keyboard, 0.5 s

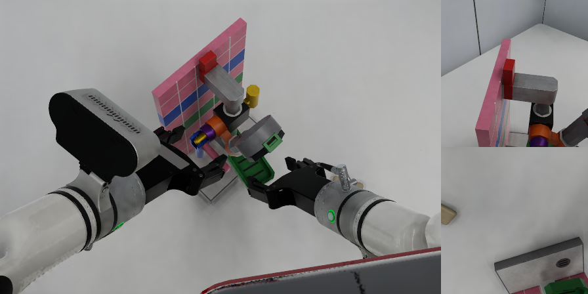R 75 699 225, -42 76 50, -86 -15 -49, 58. L -30 598 225, 49 67 56, 79 -7 -60, 58. Camera 831, 0 93 36, 100 0 0

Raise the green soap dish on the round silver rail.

R> a8 f12 w4 i4 q6 l6
